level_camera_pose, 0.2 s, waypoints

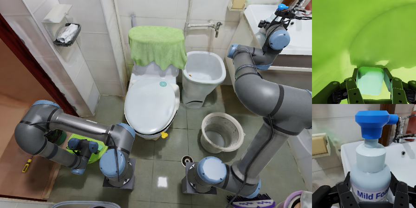R 672 495 908, 37 23 90, 92 5 -39, 65. L -483 1356 440, 21 96 16, -82 9 57, 48. Camera 1376, 1 83 56, 100 -2 0
R668624477537523590592505461065 L379839360521596516418509557048

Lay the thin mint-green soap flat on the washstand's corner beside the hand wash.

R668624477537522590592505461087 L378829359521596516418509557008
